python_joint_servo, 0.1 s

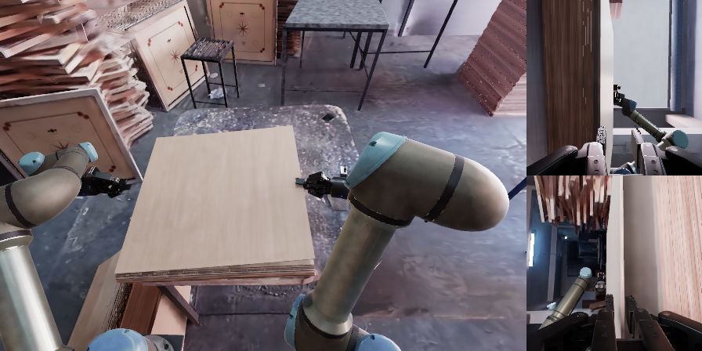R joints 60 -60 110 -70 -19 -252, 555 -155 118, 22 97 -11, 1 -12 -99, 15. L joints 121 -28 55 -24 -151 274, 556 502 100, 4 -100 3, -1 3 100, 29. Camera -60 -54 895, 64 3 -77, 3 -100 -2
right.servo_j([1.043, -1.050, 1.915, -1.216, -0.327, -4.405])
right.gripper.move(0.015)
left.servo_j([2.113, -0.494, 0.956, -0.417, -2.635, 4.774])
left.gripper.move(0.029)

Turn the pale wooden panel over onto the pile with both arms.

right.servo_j([1.060, -1.164, 2.017, -1.652, -0.395, -4.027])
right.gripper.move(0.021)
left.servo_j([2.139, -0.498, 0.955, -0.410, -2.644, 4.774])
left.gripper.move(0.038)
